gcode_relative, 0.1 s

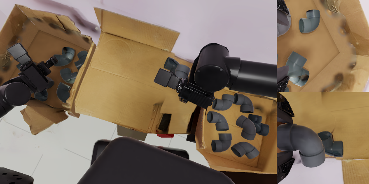R 398 -155 137, 40 -14 -91, 85 -30 43, 58. L 446 520 50, 50 40 -77, 64 -77 1, 82. Camera 161 28 864, 24 3 -97, 11 -99 0

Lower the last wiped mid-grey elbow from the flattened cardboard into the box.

T1 G91 G1 X-3.8 Y-9.4 Z5.3 A0.0 B0.9 C-0.2 S17.0
T2 G91 G1 X-0.4 Y-13.2 Z5.2 A-0.2 B0.2 C-1.2 S82.4
